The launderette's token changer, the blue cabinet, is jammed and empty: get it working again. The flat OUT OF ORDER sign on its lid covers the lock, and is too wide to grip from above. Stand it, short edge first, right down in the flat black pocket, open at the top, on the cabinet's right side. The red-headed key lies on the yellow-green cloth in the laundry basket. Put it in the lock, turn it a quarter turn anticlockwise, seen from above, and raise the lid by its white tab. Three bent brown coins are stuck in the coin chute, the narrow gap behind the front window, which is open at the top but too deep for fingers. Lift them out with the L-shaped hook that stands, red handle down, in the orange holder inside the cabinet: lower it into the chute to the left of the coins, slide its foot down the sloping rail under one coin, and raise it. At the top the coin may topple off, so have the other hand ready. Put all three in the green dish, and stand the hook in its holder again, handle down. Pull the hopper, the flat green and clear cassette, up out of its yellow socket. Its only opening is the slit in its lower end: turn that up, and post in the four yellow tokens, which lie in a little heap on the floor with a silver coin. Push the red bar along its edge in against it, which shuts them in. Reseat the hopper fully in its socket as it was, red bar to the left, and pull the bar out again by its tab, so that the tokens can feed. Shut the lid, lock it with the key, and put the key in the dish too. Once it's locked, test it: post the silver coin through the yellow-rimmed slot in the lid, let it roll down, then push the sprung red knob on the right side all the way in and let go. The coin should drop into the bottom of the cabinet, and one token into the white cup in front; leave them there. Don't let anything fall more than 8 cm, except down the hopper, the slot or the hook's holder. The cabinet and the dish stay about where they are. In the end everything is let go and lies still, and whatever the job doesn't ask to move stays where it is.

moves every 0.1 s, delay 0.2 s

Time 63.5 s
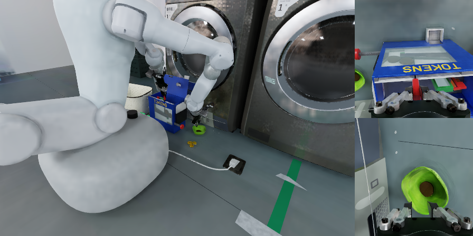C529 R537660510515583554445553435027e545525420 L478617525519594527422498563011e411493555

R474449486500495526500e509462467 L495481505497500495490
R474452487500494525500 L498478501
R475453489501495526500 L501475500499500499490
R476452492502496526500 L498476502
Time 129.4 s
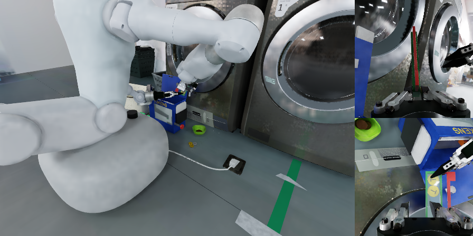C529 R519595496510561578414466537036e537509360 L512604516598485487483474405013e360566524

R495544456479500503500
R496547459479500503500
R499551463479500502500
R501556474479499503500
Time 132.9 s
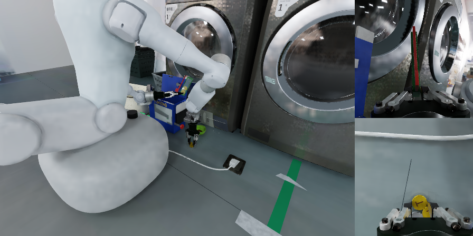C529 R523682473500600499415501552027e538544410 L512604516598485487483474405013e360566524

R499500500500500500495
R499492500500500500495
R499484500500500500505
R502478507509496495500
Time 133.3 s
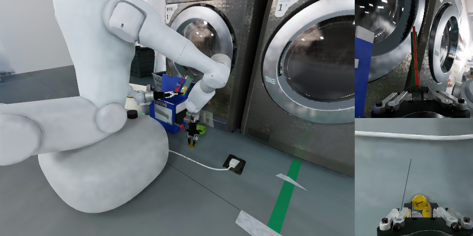C529 R522681473500600499415501552027e539543408 L512604516598485487483474405013e360566524

R504476513517493490500
R499479509518491490500
R497482508518491490500
R498486507516493491500
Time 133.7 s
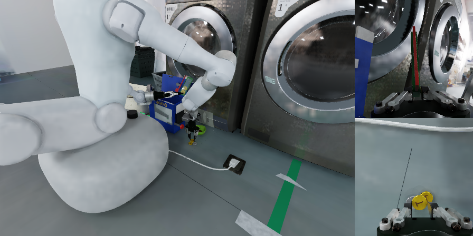C529 R524673478512597519411502545027e540539401 L512604516598485487483474405013e360566524

R497489504513494493500
R499492503509496495500
R500496500505497497500
R501498500
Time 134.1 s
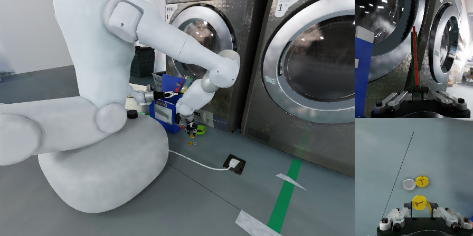C529 R524668482520590540407504537027e541537394 L512604516598485487483474405013e360566524

hold
hold
hold
R499487499503501501500
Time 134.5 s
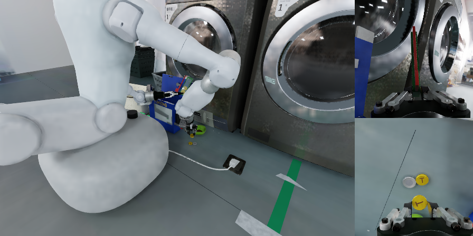C529 R524667482520589542407504536027e541536391 L512604516598485487483474405013e360566524

R498475498505501501500
R497455496509501501500
R496439495512501502500
R496433493513502503500
R497431495514502502500
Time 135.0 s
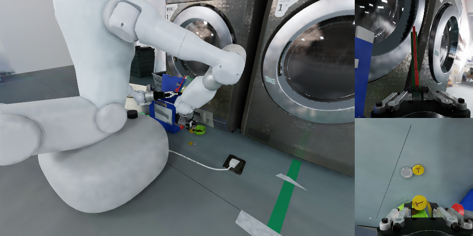C529 R522652480518584552407498537027e541528382 L512604516598485487483474405013e360566524

R498431503515502502500
R500432509515502502500
R503434520515502502500
R505437526514501502500
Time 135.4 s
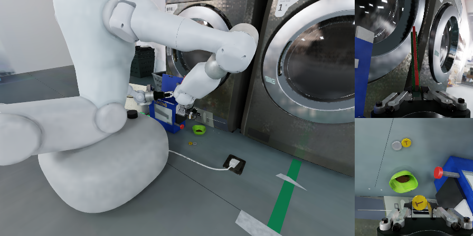C529 R520624482517572568408486537027e540516367 L512604516598485487483474405013e360566524

R506439533515501502500
R508440536515502502500
R506441537514502502500
R506440538515501502500
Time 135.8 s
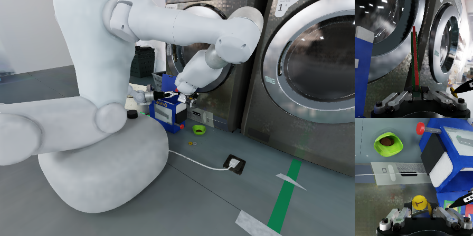C529 R522600494515557581410475535027e538509361 L512604516598485487483474405013e360566524

R505441538515501502500
R507442538515501501500e502508506
R505458542514501501500e507518516
R508474546513501502500
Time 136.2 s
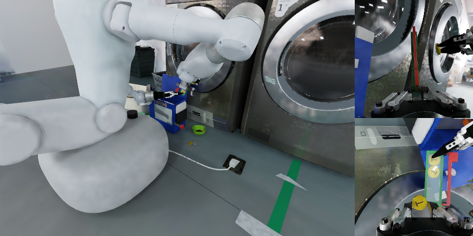C529 R524577509516540590411465530027e539510363 L512604516598485487483474405013e360566524

R507490536509501502500
R505498523505501501500
R502501511
R502500504
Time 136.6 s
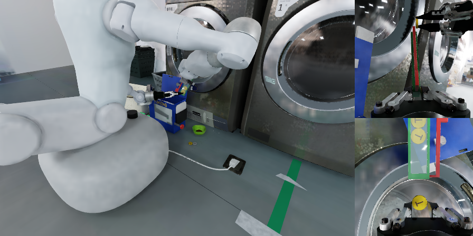C529 R526571523516528595413459527027e541516370 L512604516598485487483474405013e360566524

R502500501
R502500501
R502500501
R502500500
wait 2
R500503500497498501500
R498506499494497502500
R500502499495498501500
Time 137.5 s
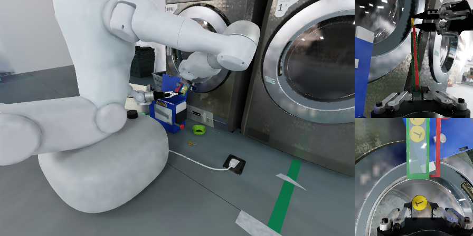C529 R525572523514529594413459526027e542517372 L512604516598485487483474405013e360566524

R499502498494497501500
R496504498493496502500
R497501499495497501500
R497503499495497502500
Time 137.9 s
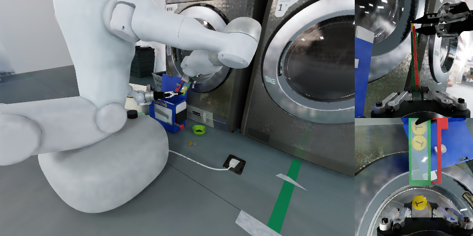C529 R525574523510539592413459527027e542515371 L512604516598485487483474405013e360566524

R497505499493497502500
R499503499494498501500
R499502500497498501500
R497504499
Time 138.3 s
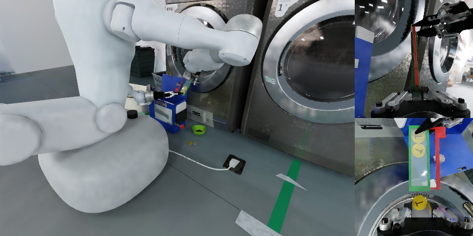C529 R524576522506547588412460527027e542514371 L512604516598485487483474405013e360566524

R498504499
R496506500501500500500
R496507501502501499500
R496506500
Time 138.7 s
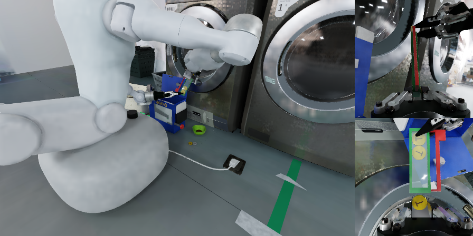C529 R523577522505547588412460526027e542515372 L512604516598485487483474405013e360566524

R496505498509504498500
R496504497518508495500
R490512494510505498500
R492509497
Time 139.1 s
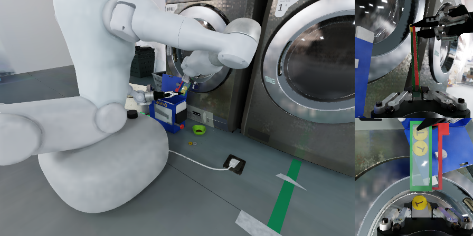C529 R524577522514532594412460527027e542517372 L512604516598485487483474405013e360566524

hold
hold
hold
R500501500500499500514
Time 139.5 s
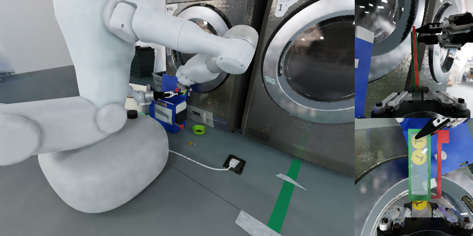C529 R522580521515531594413459527027e541520373 L512604516598485487483474405013e360566524

R500501500500499500509
R501501500499500500506
hold
hold
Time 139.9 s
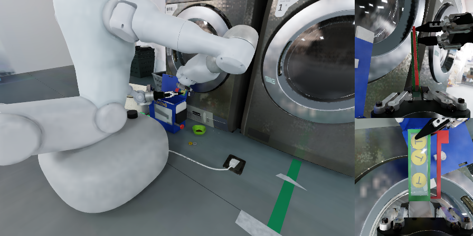C529 R522580522514531594412460526036e541520373 L512604516598485487483474405013e360566524

hold
R498494490
R497489479
R497507465492502503500
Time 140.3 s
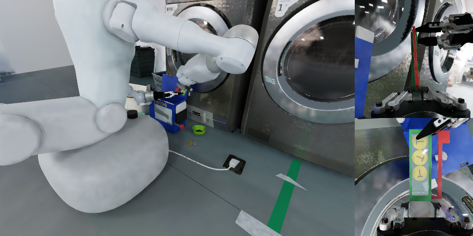C529 R522579520514531594412459526036e541518371 L512604516598485487483474405013e360566524

R495528455484505506500
R493543453480506507500
R492549455478506508500
R492552456477506508500
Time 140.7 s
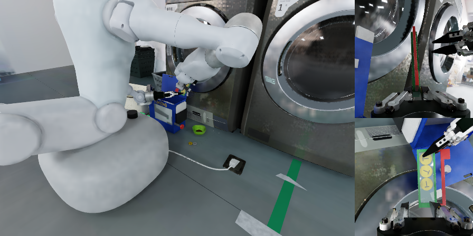C529 R520588504516549585417460539036e539513364 L512604516598485487483474405013e360566524

R492551457477506508500
R492553459476506509500
R492554462476506509500
R498558472477506508500
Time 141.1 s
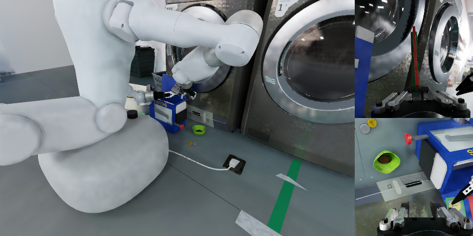C529 R517610485515578561427468560036e539514365 L512604516598485487483474405013e360566524

R501562480477506508500e507534532
R506565494479506507500e506542543
R509565507480506507500
R511566514481505507500
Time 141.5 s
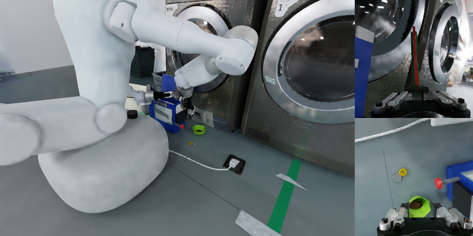C529 R517635474509595529436483575036e541524377 L512604516598485487483474405013e360566524

R512566518482505506500
R511560515485504504500
R508554512490503503500
R504539505495502501500e488523524
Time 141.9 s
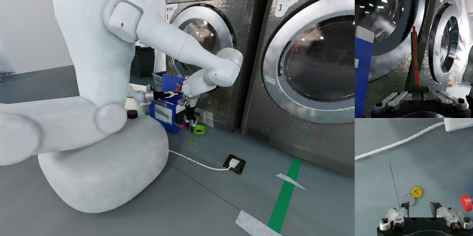C529 R520661479501600504442498581036e540539397 L512604516598485487483474405013e360566524

R501526500
R500511501
R501503502
hold
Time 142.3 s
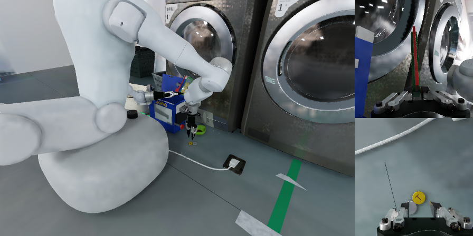C529 R521672480500600499443501582036e537546406 L512604516598485487483474405013e360566524

hold
hold
hold
hold
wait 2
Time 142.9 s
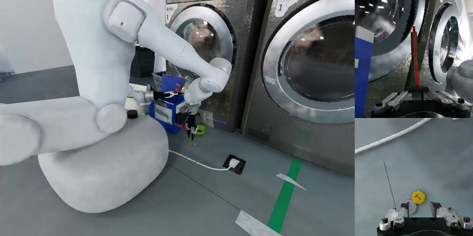C529 R521672480500600499443501582036e536547407 L512604516598485487483474405013e360566524

R500507499
R500515499
R499521498
R499522497
R499517497
R500512498
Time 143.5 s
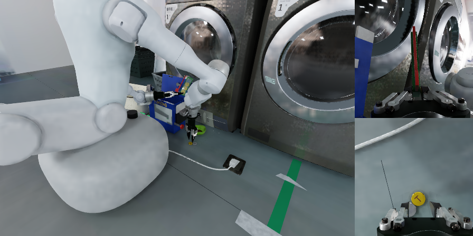C529 R521679480500600500443500582036e534549408 L512604516598485487483474405013e360566524

R500506499
R499502499
hold
hold
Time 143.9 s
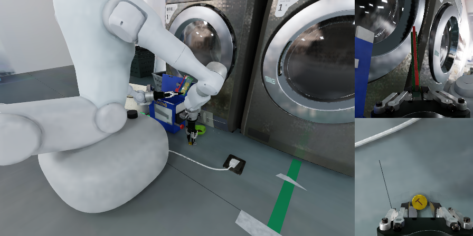C529 R521682480500600499443501582036e533551409 L512604516598485487483474405013e360566524

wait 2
R499501499499500501495
R500500499499500501495
R500500500500500500490
R500500500500500500490
R499500500500500500490
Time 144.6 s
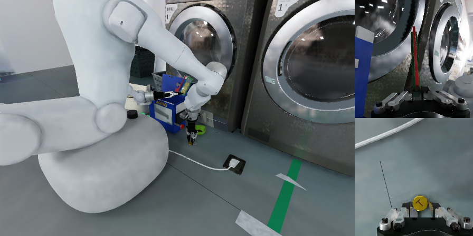C529 R521682480500600499443501582030e533551410 L512604516598485487483474405013e360566524

R500500500500500500490
R500500500500500500495
R500500500500500500495
R500491500501499500495
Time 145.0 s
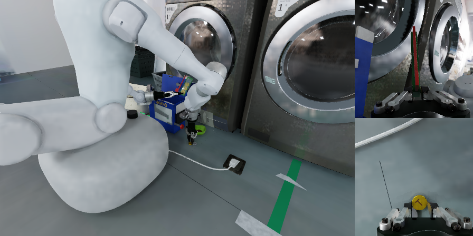C529 R521682480500600499443501582027e533550409 L512604516598485487483474405013e360566524

R501481500501499499505
R506477501508493494500
R508477504516487489500
R505481496517485488500
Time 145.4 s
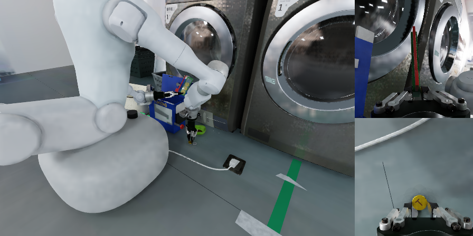C529 R523676481504600505439499579027e535548405 L512604516598485487483474405013e360566524

R503484494517484489500
R503486495515486490500
R504488494512489491500
R502492496508492494500
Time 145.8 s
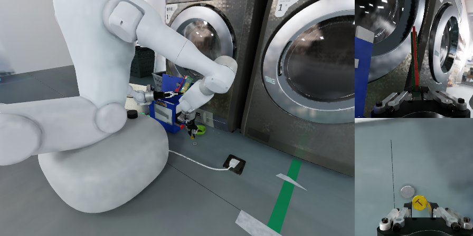C529 R526670481517593532423493563027e538542393 L512604516598485487483474405013e360566524

R502496496505495497500
R502498499503498498500
hold
hold
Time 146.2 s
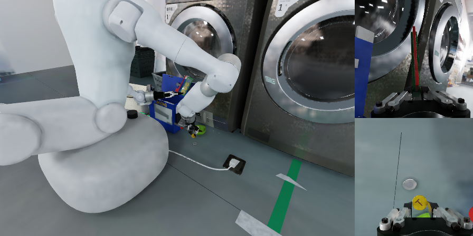C529 R526668480520589541417492556027e538539387 L512604516598485487483474405013e360566524

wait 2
R499487500502500500500
R498475498505499500500
R497454496509499499500
R496440493511499499500
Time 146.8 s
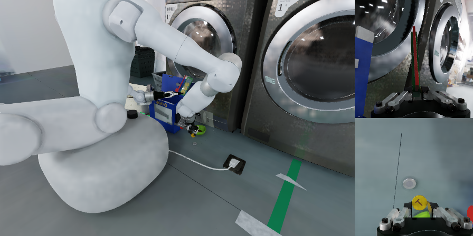C529 R525663480519587545417490555027e539535383 L512604516598485487483474405013e360566524

R495433494513499500500
R496431495513499500500
R498431502513499499500
R499431510514499499500
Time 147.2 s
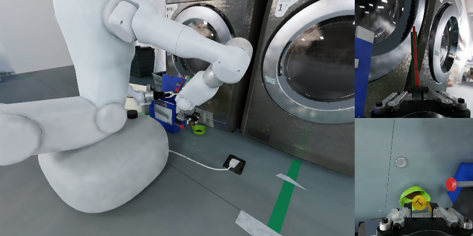C529 R523638478519578559416481551027e539523370 L512604516598485487483474405013e360566524

R501434521514499499500
R503437527514499499500
R503438534515499499500
R504441536514499499500
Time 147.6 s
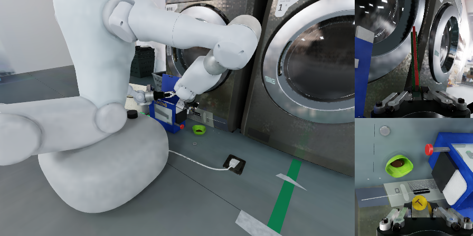C529 R522612486518565574415473544027e537513361 L512604516598485487483474405013e360566524

R504442539514499498500
R504441539514499498500
R502442539514498499500
R502441540515498499500
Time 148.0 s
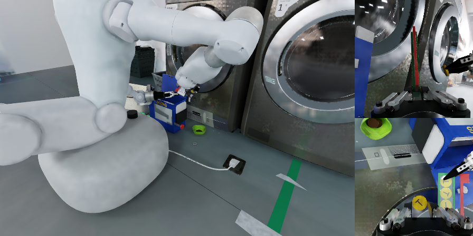C529 R524589501518549585414466538027e537511360 L512604516598485487483474405013e360566524

R504458543514499499500e505519515
R505475546512499499500e508528524
R507490535508499500500
R506495524506499500500
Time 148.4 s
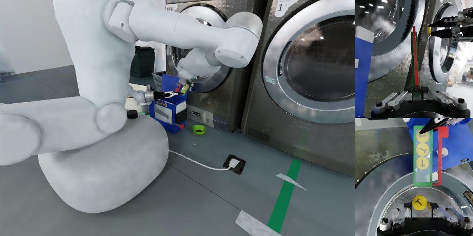C529 R525572517517532593413460529027e539515365 L512604516598485487483474405013e360566524

R504499511
R502500504
hold
hold
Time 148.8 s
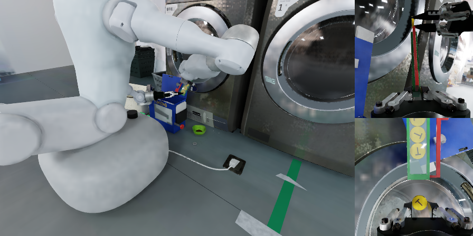C529 R526571523516527595413459526027e540520370 L512604516598485487483474405013e360566524

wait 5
R499503500496499501500
R497505499493497502500
R498501499495497501500
R498502499495497501500
R496505498493497502500
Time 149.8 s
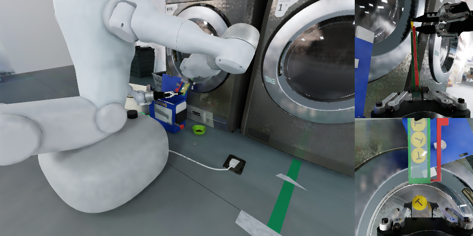C529 R525573523512534593412459526027e541519370 L512604516598485487483474405013e360566524

R498502499495498502500
R498503499495498502500
R497505499493497502500
R499503499494497501500
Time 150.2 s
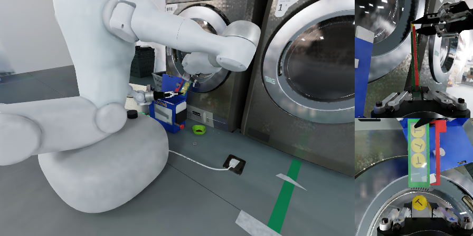C529 R524576522507542590413459526027e541517370 L512604516598485487483474405013e360566524

R500503500497499500500
R498505499498499500500
R497505499
R497506499501501500500
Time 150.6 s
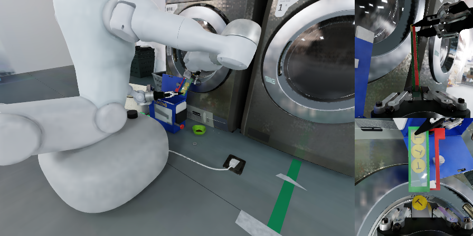C529 R523577522505548588412460526027e541517371 L512604516598485487483474405013e360566524

R497507500503502500500
R496507499
R497505498509504497500
R498504498517508494500
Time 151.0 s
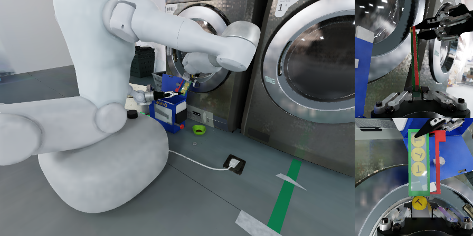C529 R522579522506546589413459527027e541519371 L512604516598485487483474405013e360566524

R492513494509505498500
R494509497
hold
hold
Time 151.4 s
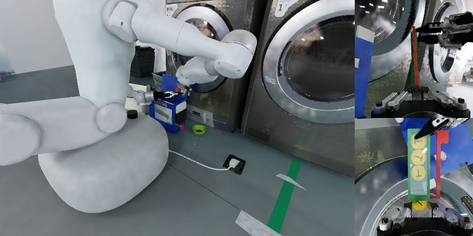C529 R521580522514531594413459527027e540523371 L512604516598485487483473405013e360566524

hold
R500500500500500500540
R500500500500500500540
R500500500500500500540
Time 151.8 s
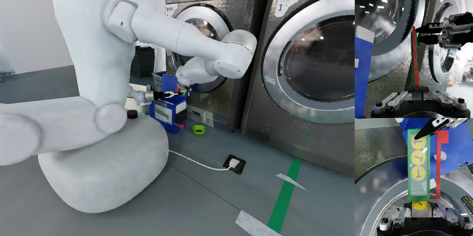C529 R521580522515531594413460527036e540523371 L512604516598485487483473405013e360566524

R500500500500500500524
R500500500500500500512
R500500500500500500505
hold
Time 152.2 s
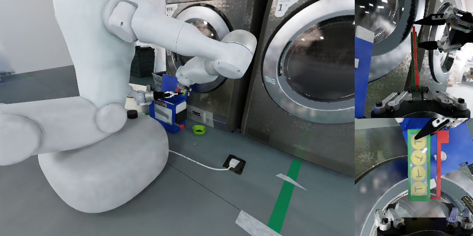C529 R521580522515531594413460527078e540523371 L512604516598485487483473405013e360566524

hold
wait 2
R495504501502501500500
R490508503504501499500
R482526499
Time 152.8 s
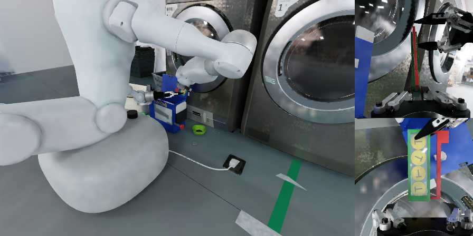C529 R522579522516529594413460527080e540524372 L512604516598485487483473405013e360566524

R480537495
R483534494
R487524497
R494511499e494512499
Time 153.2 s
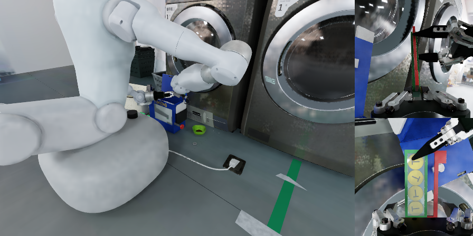C529 R515590521516527595412459526080e539530375 L512604516598485487483473405013e360566524

R497505499e495508496
R501499501
R501498501
hold
